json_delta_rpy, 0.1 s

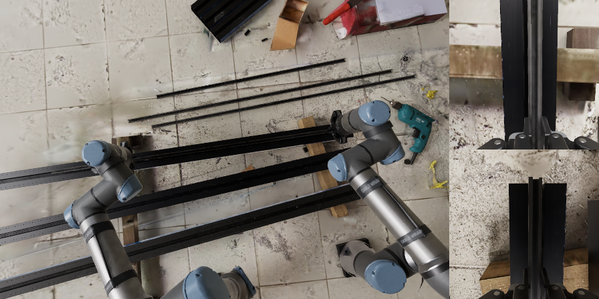R 561 -320 135, 0 2 -100, -100 7 0, 14. L 623 492 154, -1 1 -100, 100 -8 -1, 14. Camera 487 147 1198, 9 -2 -100, -23 -97 0

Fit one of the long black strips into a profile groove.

{"right": {"position": {"x": -0.2, "y": -0.1, "z": -1.2}, "grip": 0.00}, "left": {"position": {"x": -0.1, "y": -0.1, "z": -0.6}, "grip": 0.00}}
